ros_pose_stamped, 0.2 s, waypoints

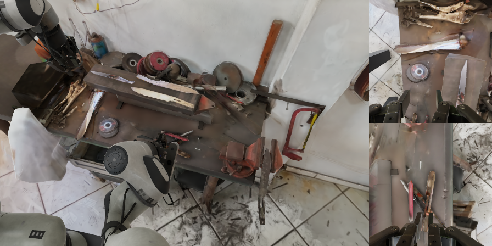R 389 101 122, 51 -15 -85, -85 7 -52, 13. L 567 479 302, -1 -13 -99, 100 -5 0, 44. Camera 0 -55 957, 53 11 -84, 20 -98 0
right_pose: {position: {x: 0.3894, y: 0.1005, z: 0.1222}, orientation: {x: -0.639, y: 0.718, z: -0.235, w: 0.145}}
right_gripper: {position: 0.0132}
left_pose: {position: {x: 0.5665, y: 0.4786, z: 0.3016}, orientation: {x: 0.724, y: 0.686, z: -0.047, w: 0.045}}
left_gripper: {position: 0.0436}

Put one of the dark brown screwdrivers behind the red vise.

right_pose: {position: {x: 0.4051, y: 0.1092, z: 0.0926}, orientation: {x: -0.594, y: 0.746, z: -0.256, w: 0.160}}
left_pose: {position: {x: 0.5658, y: 0.4782, z: 0.3019}, orientation: {x: 0.724, y: 0.686, z: -0.051, w: 0.044}}
left_gripper: {position: 0.0439}
